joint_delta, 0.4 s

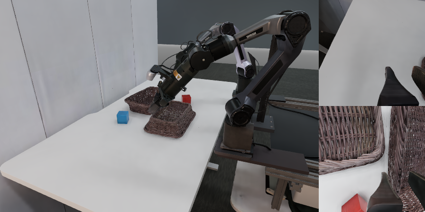R joints 35 116 -73 -21 33 -33, 385 -83 86, 34 7 -94, 93 -14 33, 39. L joints 17 60 -30 -7 23 8, 268 379 213, 63 16 -76, 25 -97 1, 36. Camera -13 976 505, 36 -84 -40, -92 -39 -1

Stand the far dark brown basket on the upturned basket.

R492534487481478507499
